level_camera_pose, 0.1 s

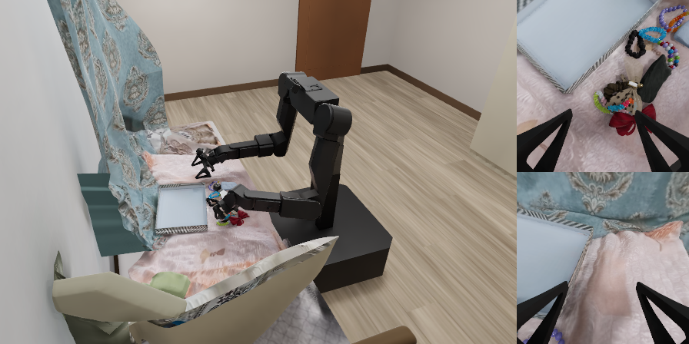R -328 1142 1681, -83 51 -20, -31 -14 94, 99. L -154 1136 1344, -39 86 32, 62 0 78, 92. Base. Camera 1220, 0 56 83, 100 0 0
R418786670417551480469486594099 L462784586461586532562500578092 B500500500

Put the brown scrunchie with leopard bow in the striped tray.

L461784594473588539574493567092
